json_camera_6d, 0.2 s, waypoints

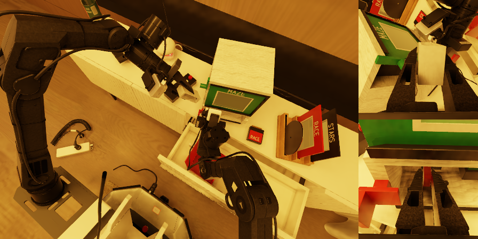R 133 -37 665, 25 -78 57, 97 23 -10, 8. L 23 -78 488, 77 56 30, -62 57 54, 22. Camera 919, 0 -38 -92
{"right": {"position": [0.133, -0.037, 0.665], "rotation": [0.051, -0.575, -0.816, 0.968, 0.231, -0.102], "gripper": 0.008}, "left": {"position": [0.023, -0.078, 0.488], "rotation": [-0.128, 0.600, -0.790, -0.622, 0.571, 0.535], "gripper": 0.022}}

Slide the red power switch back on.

{"right": {"position": [0.142, -0.035, 0.663], "rotation": [0.059, -0.586, -0.808, 0.967, 0.236, -0.100], "gripper": 0.000}, "left": {"position": [0.023, -0.078, 0.488], "rotation": [-0.134, 0.601, -0.788, -0.624, 0.567, 0.538], "gripper": 0.000}}
